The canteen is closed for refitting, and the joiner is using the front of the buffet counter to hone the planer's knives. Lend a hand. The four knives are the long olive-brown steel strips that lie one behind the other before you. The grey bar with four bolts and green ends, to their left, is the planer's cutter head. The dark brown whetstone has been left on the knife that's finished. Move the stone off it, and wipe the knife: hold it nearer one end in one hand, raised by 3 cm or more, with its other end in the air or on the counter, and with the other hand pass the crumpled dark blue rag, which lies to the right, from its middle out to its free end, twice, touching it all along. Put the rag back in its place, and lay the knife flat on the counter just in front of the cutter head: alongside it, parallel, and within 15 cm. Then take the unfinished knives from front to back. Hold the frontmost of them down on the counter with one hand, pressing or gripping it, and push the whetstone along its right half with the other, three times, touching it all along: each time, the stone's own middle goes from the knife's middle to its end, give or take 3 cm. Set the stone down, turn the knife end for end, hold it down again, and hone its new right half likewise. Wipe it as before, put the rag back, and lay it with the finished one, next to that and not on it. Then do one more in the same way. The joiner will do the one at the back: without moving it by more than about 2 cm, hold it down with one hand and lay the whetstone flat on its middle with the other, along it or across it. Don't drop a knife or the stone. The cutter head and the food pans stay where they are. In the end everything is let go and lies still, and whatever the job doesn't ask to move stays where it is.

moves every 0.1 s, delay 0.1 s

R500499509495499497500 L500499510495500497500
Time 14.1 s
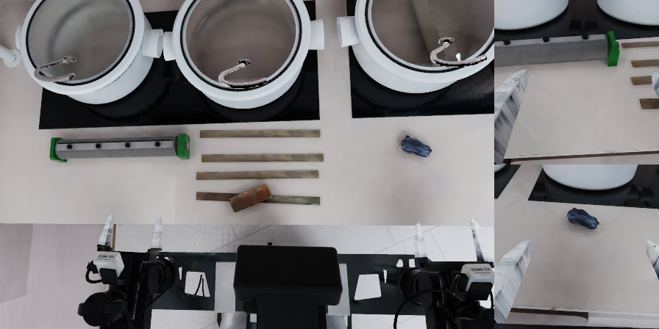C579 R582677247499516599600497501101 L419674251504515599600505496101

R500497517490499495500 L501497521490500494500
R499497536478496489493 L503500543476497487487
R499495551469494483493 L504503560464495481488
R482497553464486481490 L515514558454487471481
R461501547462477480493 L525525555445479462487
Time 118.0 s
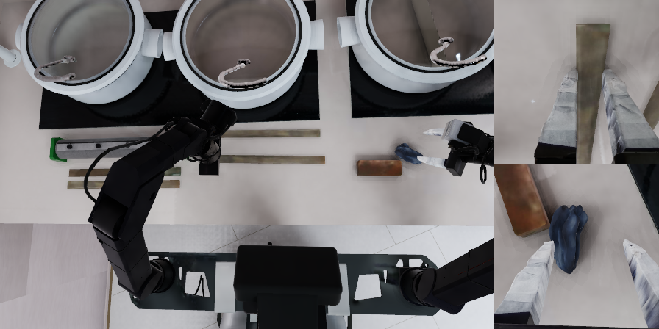C579 R582698292435571528541501591063 L457711289500600501503499600021

R500498501
R500499501
hold
R491501495
R483503490500501500500
R481516487500500500495
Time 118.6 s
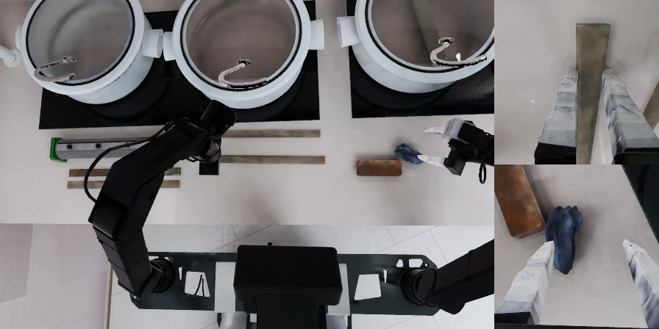C579 R581698292436571531544500590063 L457711289500600501503499600021

R484530489500499500495
R491529492 L501494501500500503490
R494520494 L502487501500500505490
R497509497499499500460 L503480501500500508490
R497504498499499500460 L506477500500501508490
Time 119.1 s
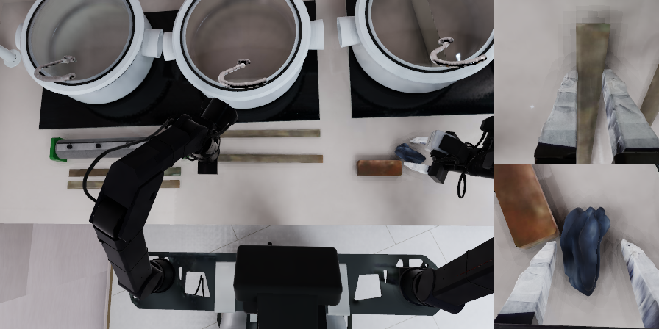C579 R577707289436570531544500590052 L456708289495600501502500600021

R497502498499499500460 L508476500501501509490
R497502498499499500473 L508476500500501509490
R497502498499499500474 L508479501500502507490
R497502498499499500474 L507483501500501506490
R497502498 L506491500501501503490
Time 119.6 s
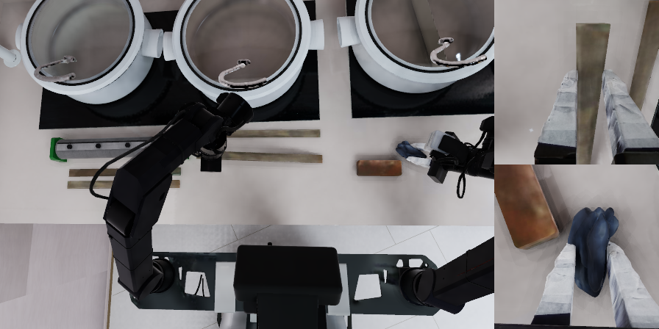C579 R577707289436570531543499590027 L457696289478598500502500600021

R498502498 L505497500
R499495499 L503499500
R500489499 L502500500
R493477500 L502500500
R487467504 L502499500
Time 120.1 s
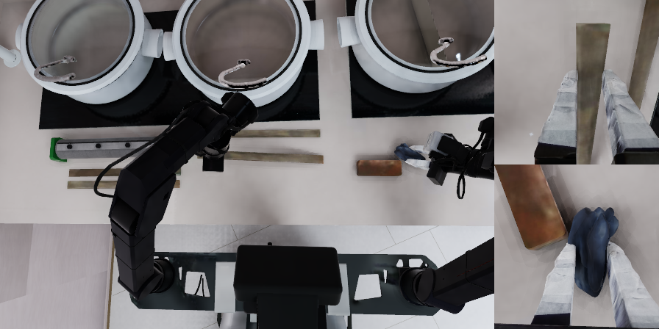C579 R576706288436571528543503590027 L458696289477597501502500600021

R484472505504499500490 L502499499
R486482504503500500490
R492492502
R497495502
R500497501
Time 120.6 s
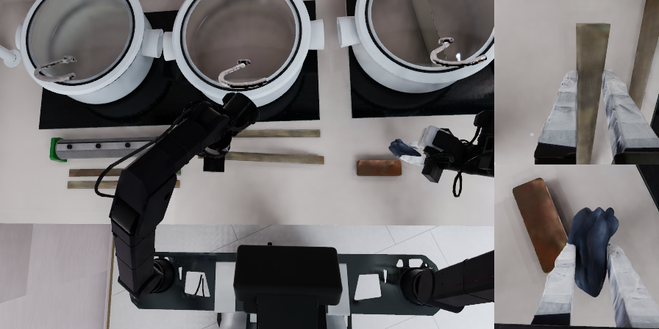C579 R570698289436571529543502590027 L458696288477597501503500600021

R501497501
R500497501
R500498502
R501498501
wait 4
R492500500500497500490
R485500499500494501490
